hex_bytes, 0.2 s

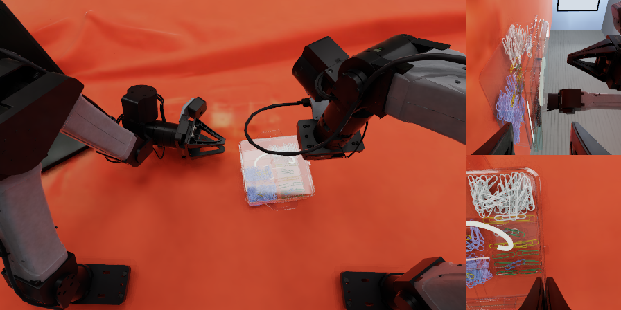R 161 457 198, 1 100 3, 100 -2 6, 4. L -39 502 242, 98 9 -17, 9 -100 0, 41. Camera 565, -1 92 40, 100 1 0

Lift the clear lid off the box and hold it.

8158758667FD7D7803F937DA7E38368057D780398C
